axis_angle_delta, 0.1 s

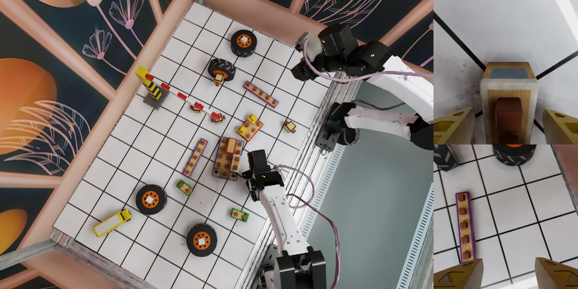R 239 -375 183, 54 -17 -83, -28 -96 1, 43. L 185 44 27, -1 -1 -100, -77 63 0, 51. Camera 302 123 924, 8 -16 -98, -89 -46 0

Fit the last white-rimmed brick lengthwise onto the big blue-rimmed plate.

right position: 0.0 0.0 0.0
left position: -0.1 0.1 0.0; gripper: 1.8
